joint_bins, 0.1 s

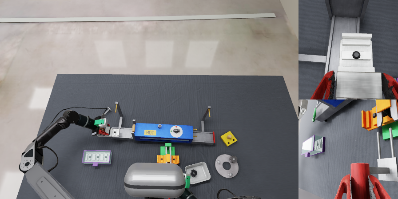R joints -33 135 -11 60 85 -74, 178 -83 146, 64 55 -54, -2 -69 -73, 18. L joints -32 125 -90 -32 62 67, 462 270 168, -4 -65 -76, -100 3 3, 44. Camera 62 -3 1261, 48 2 -88, -1 -100 -2

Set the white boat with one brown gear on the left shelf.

128 128 128 128 128 128 0 128 127 128 129 128 129 0
